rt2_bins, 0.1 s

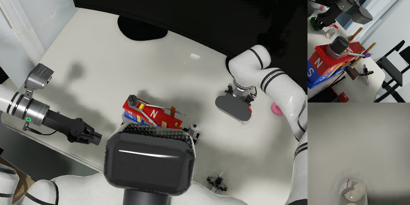R 443 -232 23, 17 -12 -98, 46 89 -3, 19. L 205 159 189, -18 -91 -37, -74 -12 66, 12. Camera -44 -20 981, 42 5 -91, 13 -99 0

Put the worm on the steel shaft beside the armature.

0 128 129 128 128 128 128 255 128 128 128 128 128 128 203
